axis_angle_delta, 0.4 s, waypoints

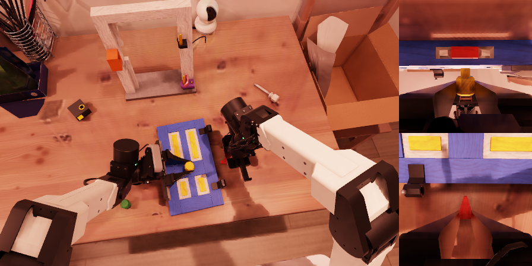R 366 -128 36, -1 19 -98, 100 6 0, 16. L 360 -8 42, 5 -94 -34, 100 5 1, 26. Camera 152 -4 752, 40 -7 -91, -16 -99 0

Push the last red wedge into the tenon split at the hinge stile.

right position: -0.1 0.0 -1.3; rotation: -0.40 0.20 -0.89 1.0; gripper: 0.0
left position: -0.2 0.5 -1.6; rotation: 0.67 0.63 0.38 3.9; gripper: 0.0
